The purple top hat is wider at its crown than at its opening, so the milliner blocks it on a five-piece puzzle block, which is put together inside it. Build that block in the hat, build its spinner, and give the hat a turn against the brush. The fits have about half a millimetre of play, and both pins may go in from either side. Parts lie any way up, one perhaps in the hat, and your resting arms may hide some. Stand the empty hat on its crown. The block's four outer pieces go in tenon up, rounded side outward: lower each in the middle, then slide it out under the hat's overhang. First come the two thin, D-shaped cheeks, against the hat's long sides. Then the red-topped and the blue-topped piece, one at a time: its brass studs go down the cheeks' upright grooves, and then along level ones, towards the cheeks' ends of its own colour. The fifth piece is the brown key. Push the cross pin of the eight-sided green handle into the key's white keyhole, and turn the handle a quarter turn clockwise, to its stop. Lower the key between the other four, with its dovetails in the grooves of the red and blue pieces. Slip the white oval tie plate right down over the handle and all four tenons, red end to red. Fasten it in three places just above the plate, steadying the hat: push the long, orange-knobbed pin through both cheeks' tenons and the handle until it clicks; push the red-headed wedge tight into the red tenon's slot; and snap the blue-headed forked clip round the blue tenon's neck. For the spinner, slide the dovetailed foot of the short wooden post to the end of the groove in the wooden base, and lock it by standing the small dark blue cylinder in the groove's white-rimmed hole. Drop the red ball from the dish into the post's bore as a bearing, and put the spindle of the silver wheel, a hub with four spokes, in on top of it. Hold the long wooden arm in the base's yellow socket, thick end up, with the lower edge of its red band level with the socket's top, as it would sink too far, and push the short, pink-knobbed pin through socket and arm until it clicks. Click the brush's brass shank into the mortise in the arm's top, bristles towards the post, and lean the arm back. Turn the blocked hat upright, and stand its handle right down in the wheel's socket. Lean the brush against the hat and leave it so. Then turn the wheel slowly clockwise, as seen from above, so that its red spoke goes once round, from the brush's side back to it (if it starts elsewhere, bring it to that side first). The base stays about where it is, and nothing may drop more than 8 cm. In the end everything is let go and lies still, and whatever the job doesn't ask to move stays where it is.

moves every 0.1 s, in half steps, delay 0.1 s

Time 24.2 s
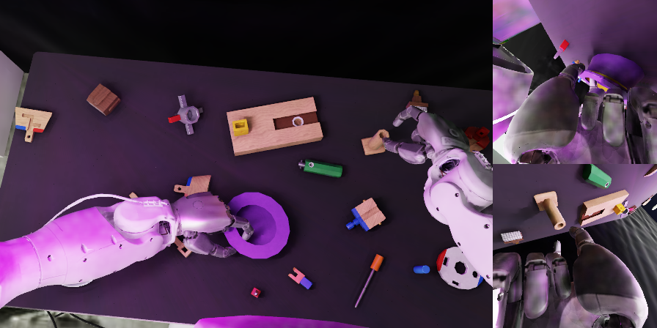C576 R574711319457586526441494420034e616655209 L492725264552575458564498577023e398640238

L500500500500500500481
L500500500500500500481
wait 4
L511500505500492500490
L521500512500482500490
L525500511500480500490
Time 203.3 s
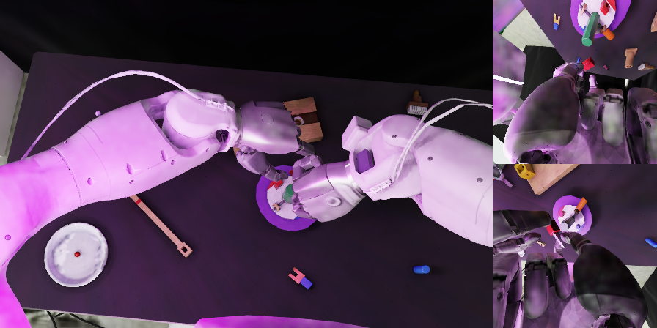C576 R524690286478589539590503544001e590596236 L517684294538588473583480552027e421614256

L504510496
L504510498
L504510498
L502510498
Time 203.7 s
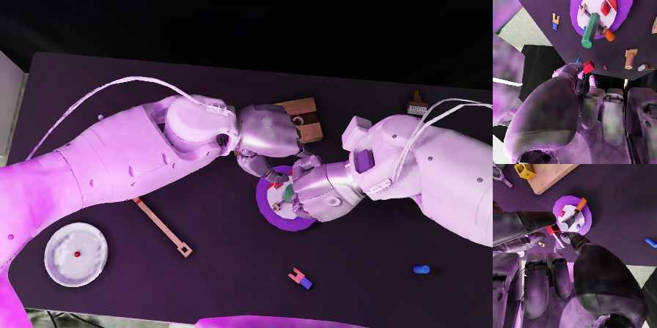C576 R524690286478589539590503544001e590596236 L518686293538588473583480552027e421615256

L502508498e496516500
L502506500e496516500
L502506500
L502506498
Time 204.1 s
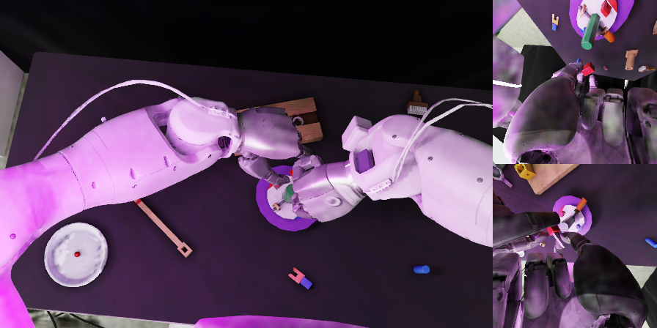C576 R524690286478589539590503544001e590596236 L518688293538588473583480552027e421617256

L502506498
L502508498
L502506500
L502506500
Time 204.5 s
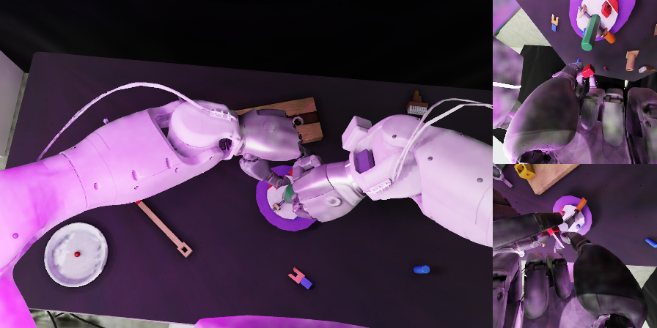C576 R524690286478589539590503544001e590596236 L519689293538588473583480552027e421618257

L504506498
L504508498
L502508498
L502506500
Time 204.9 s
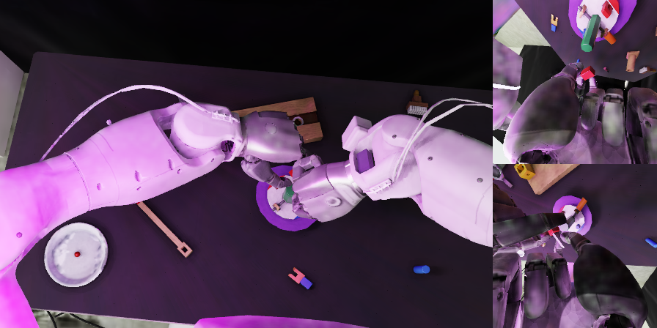C576 R524690286478589539590503544001e590596236 L519690292538588473583480552027e422618257

L502502500500500500471
L500502500500500500471e496510498
L500500500500500500490e496510498
L500500500500500500490
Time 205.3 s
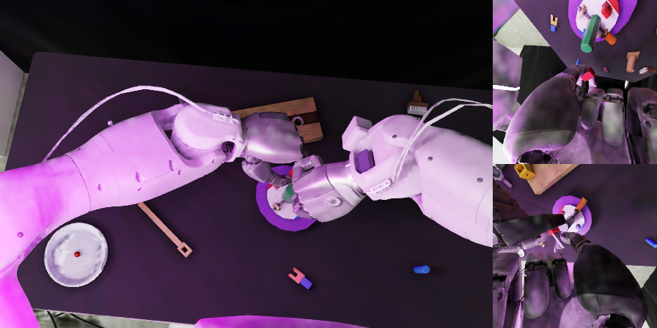C576 R524690286478589539590502544000e590596236 L520691292538588473583480552014e421619257

L500502500500500500490
L500500500
hold
hold
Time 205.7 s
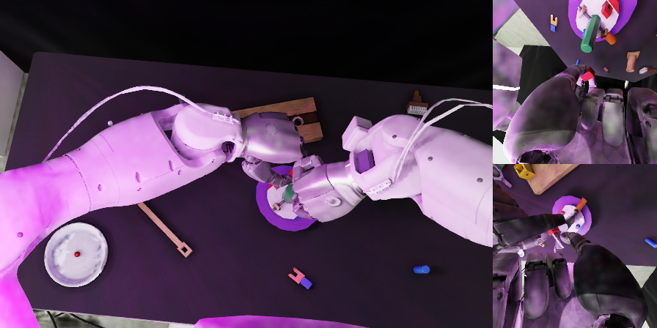C576 R524690286478589540590502544000e590596236 L520691292538588473583480552014e421620257

hold
hold
R500500500500500502517
R500500500500500502517
R500500500500500500512
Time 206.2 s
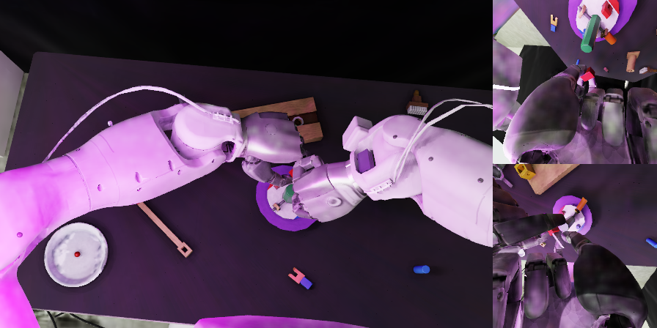C576 R524690286477589540590503544008e590596236 L520690292538588473583480552014e421620257

hold
hold
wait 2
R504490496
R505478491
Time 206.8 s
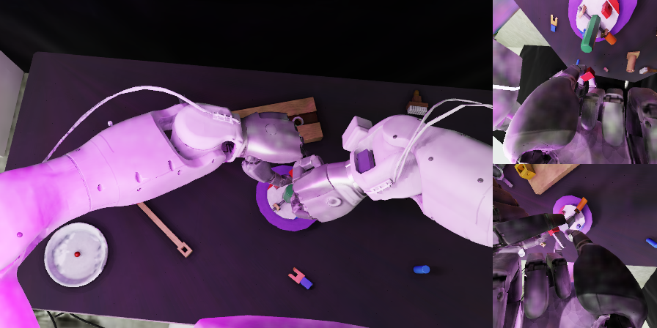C576 R524689286477589539589503545015e590595235 L520691292538588473583480552014e421620257

R505482493
R505482493
R507476491
R507474489
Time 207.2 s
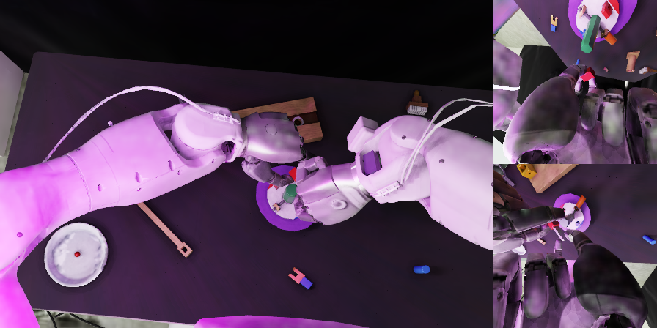C576 R525686284477589540590503544015e591592233 L520691292538588473583480552014e421620257

R507476489
R505482493
R504492498
hold
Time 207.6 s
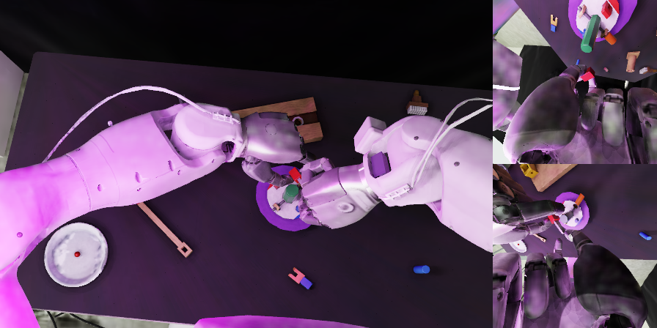C576 R527681282477589540590503544015e593589230 L520691292538588473583480552014e421620257

Re492494501
Re492494501
hold
hold
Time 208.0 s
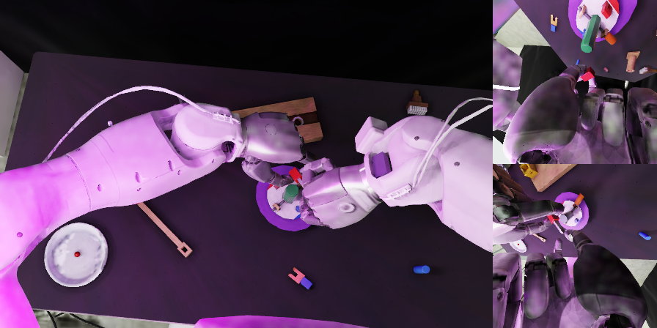C576 R527681282477589540590503544015e592589230 L520691292538588473583480552014e421620257

hold
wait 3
L487516513504496518490e513484505
L458542543511488547490e535452508
L449538552516486553490e539446508
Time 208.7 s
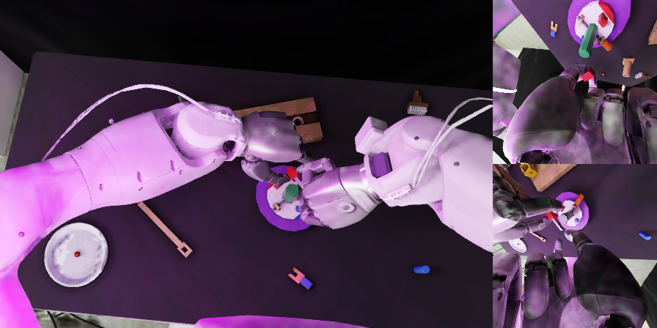C576 R527681282477589540590503544015e592589230 L517694295529593476584488554014e423618257

L475514527509492525490e520472502
L496500504
hold
hold
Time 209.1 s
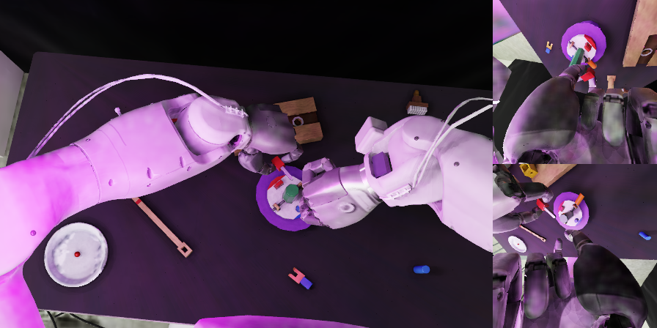C576 R527681282477589540590503544015e592589230 L512697299514597481582499558014e429614259

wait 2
L484554518506498515490e519518510
L451648548518492540490e553554522
L444660544521494544490e559564522
L473578515508498521490e529534509
L496514502
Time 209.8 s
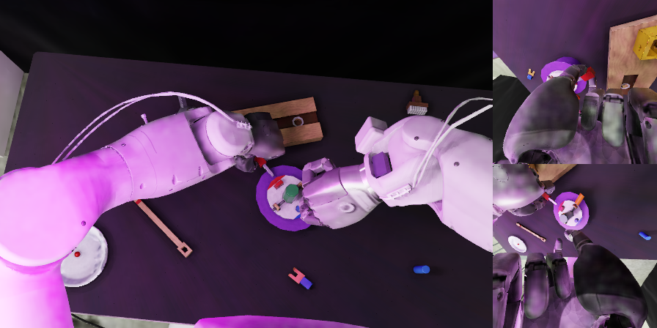C576 R527681282477589540590503544015e592589230 L504720307492599492578511561014e435620261

hold
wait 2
R496504498500502500500e496498502
R484512498498510500500e489498505
R474524499498520502500e479496510
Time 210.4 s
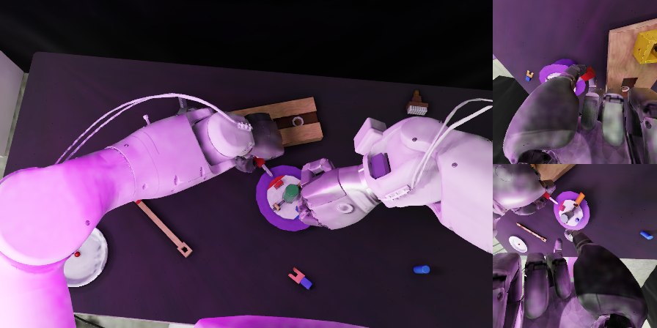C576 R526682282478589540590504542015e591588231 L504721307491599492578512562014e436621262

R468534497498528502500e471496515
R470542499500534500500e466496518
R472548503504538500500e460496518
R483550506510538499500e456496519
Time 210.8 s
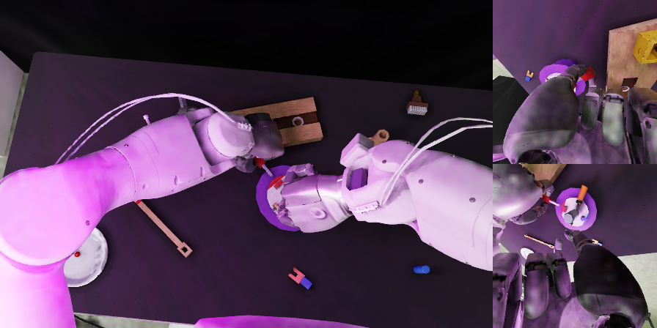C576 R519689282486589544598505521015e585587234 L504721307491599492578512562013e436621262

R493548507514536497500e454496517
R503542508517532494500e455498515
R509532509519528494500e461500512
R513524509519522494500e467500510
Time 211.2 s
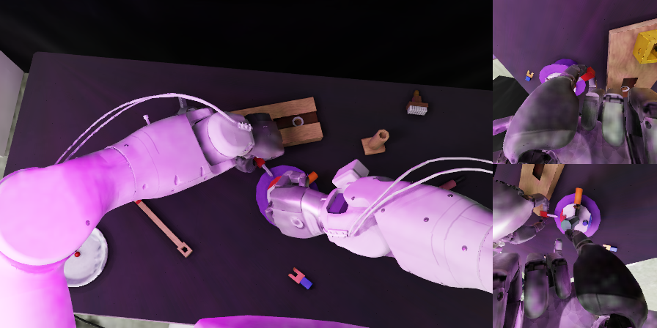C576 R519699285503582557600502492015e575587237 L504721307491599492578512562013e436621262

R513516505516514496500e473500507
R508508503510508497500e484500504
R504502502e494500501
hold
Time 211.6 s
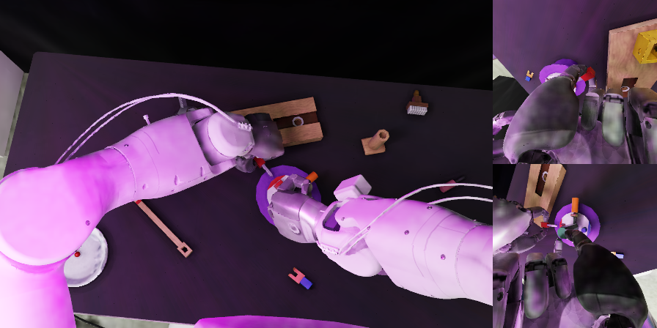C576 R521701285509577563599500485015e571587239 L504721307491599492578512562013e436621262

hold
hold
hold
R500500500500500500524
R500500502500498500524
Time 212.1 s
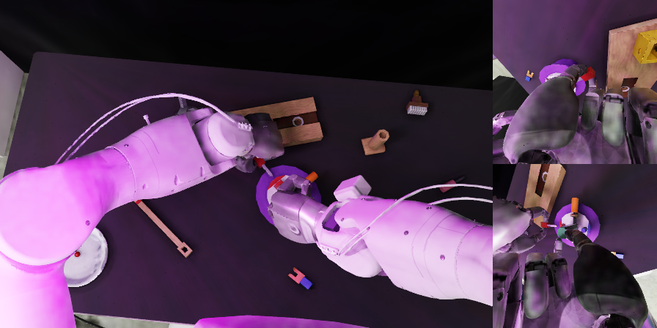C576 R521701285509577563599500485020e571587239 L504721307491599492578512562013e436621262

R500500502500498500512e516508500
Re516508500
R500506502
R500510504
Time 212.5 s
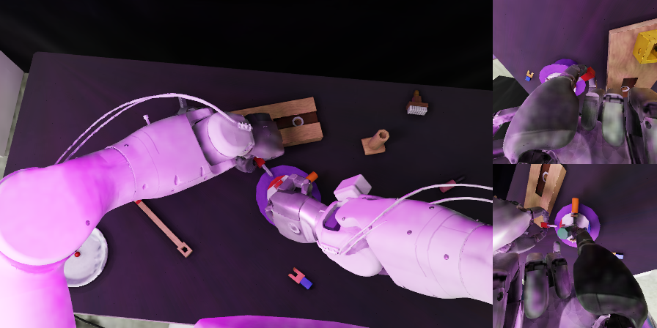C576 R521701286509577563599500486037e572588239 L504721307491599492578512562013e436621262

R500512504
R500510502
R500508502e519516504
R500508504e519516504
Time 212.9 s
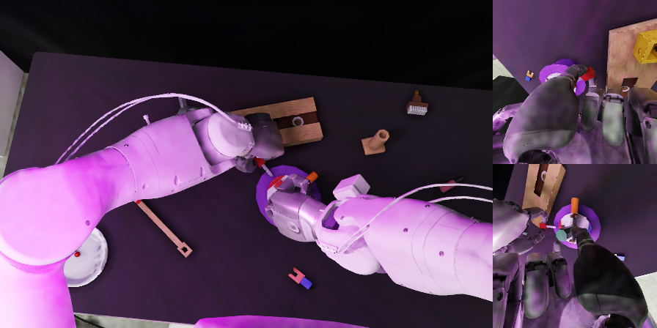C576 R521704286509577563599500486037e572589240 L504721307491599492578512562013e436621262

R502506504
R500504502
R500506502
R500508504
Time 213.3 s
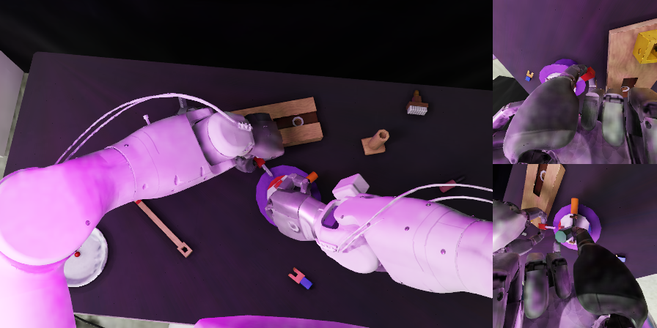C576 R521705287509577563599500486037e574591241 L504721307491599492578512562013e436621262

R502508504
R500506502
R500506502
R500506504
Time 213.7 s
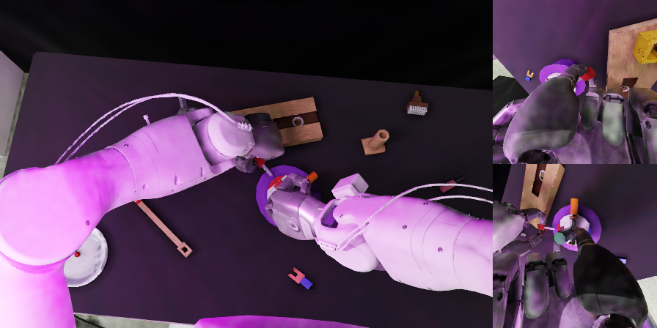C576 R521706287509577563599500486037e573592241 L504721307491599492578512562013e436621262

R500506504
R500508502
R500506502
R500504500500500500461
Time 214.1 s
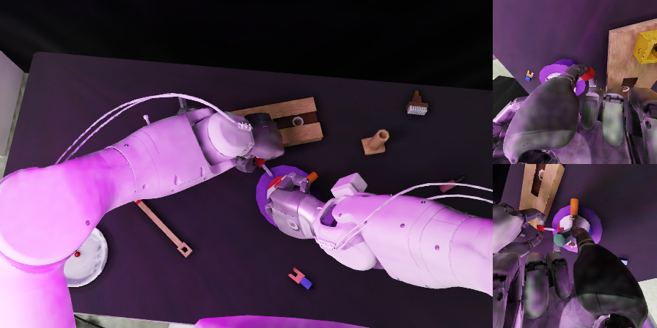C576 R521707288509577563599500486037e573593242 L504721307491599492578512562013e436621262

R500502500500500500461
R502500500500500500479
R502500500500500500479
R502500500500500500479
